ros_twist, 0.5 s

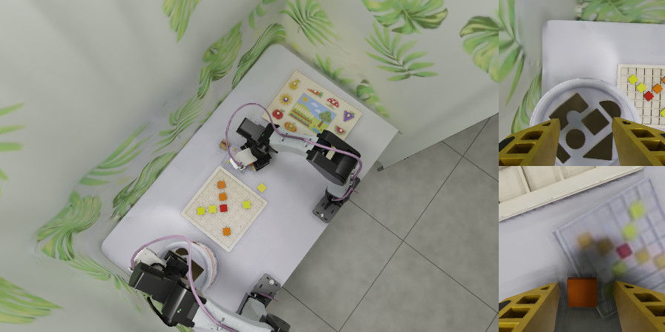R 318 -144 18, 12 33 -94, 96 -29 2, 47. L 286 279 293, 43 3 -90, 6 -100 0, 48. Camera 155 66 1352, 11 -14 -98, -78 -62 0

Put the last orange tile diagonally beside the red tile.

right_twist: {linear: {x: 0.001, y: 0.000, z: -0.002}, angular: {x: 0.00, y: 0.00, z: 0.00}}
right_gripper: {position: 0.048}
left_twist: {linear: {x: 0.000, y: 0.000, z: 0.000}, angular: {x: 0.00, y: 0.00, z: 0.00}}
left_gripper: {position: 0.048}
